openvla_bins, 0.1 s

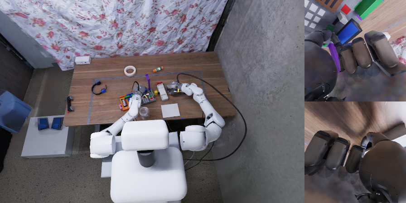R 146 -80 1499, -15 51 85, 28 84 -46, 0, tips -38 -151 229, -39 -159 232, -20 -140 138, -1 -142 133, 16 -149 128. L -67 -62 1449, -1 40 92, -32 -87 37, 0, tips -75 158 207, -76 168 212, -43 152 124, -25 150 119, -8 162 112. Camera 1305, -1 -47 -88

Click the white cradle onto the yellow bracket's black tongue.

128 128 128 128 128 128 0 128 128 128 128 128 128 128 128 128 128 128 128 128 128 128 128 129 130 128 128 128 0 128 128 128 128 128 128 128 128 128 128 128 128 128 128 128
